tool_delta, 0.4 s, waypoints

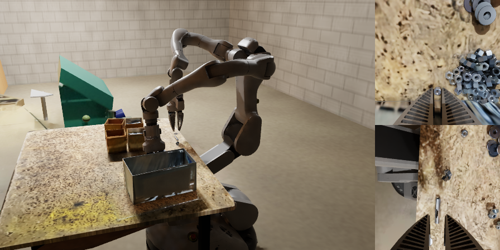R -68 740 1964, 0 100 -1, -94 0 -35, 26. L -149 790 1484, 8 98 -20, 93 0 37, 13. Camera 808, 0 34 94, 100 0 0

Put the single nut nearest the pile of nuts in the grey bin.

R500501500500500500499 L499501489500499500487
